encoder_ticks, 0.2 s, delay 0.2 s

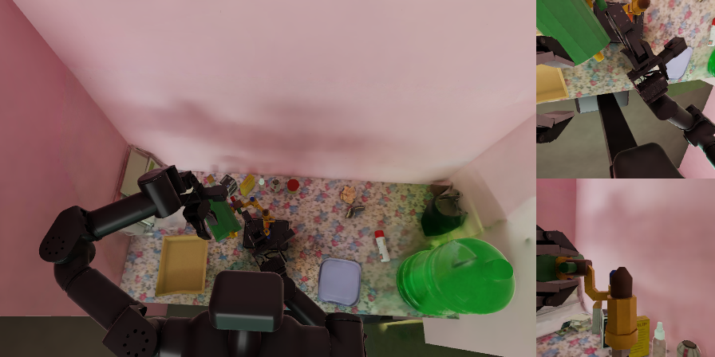R joints 5 -18 48 -108 -95 -18 0, 410 57 237, 84 54 -1, 1 -3 -100, 32. L joints -95 59 -92 -120 47 56 -79, 316 160 366, -46 -38 -80, -88 14 45, 58. Camera 65 -43 1399, 40 2 -92, 6 -100 1
2107,1845,2597,819,966,1848,2043,32,963,2720,1001,677,2581,2686,1150,58

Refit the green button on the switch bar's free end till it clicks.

2164,1677,2557,694,881,1921,2081,60,969,2760,1017,666,2600,2653,1140,60
